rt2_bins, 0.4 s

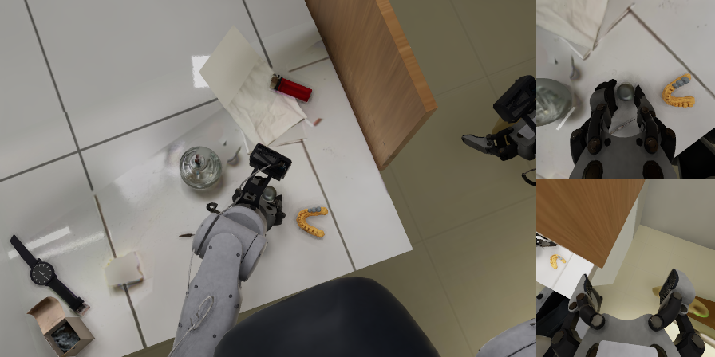R 354 -444 202, 75 31 -58, 39 -92 1, 121. L 383 -65 17, 35 -40 -85, -75 -66 0, 29. Camera 194 9 1265, 17 -7 -98, -37 -93 0

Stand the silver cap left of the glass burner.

0 128 128 128 128 128 128 0 128 128 158 128 128 128 255
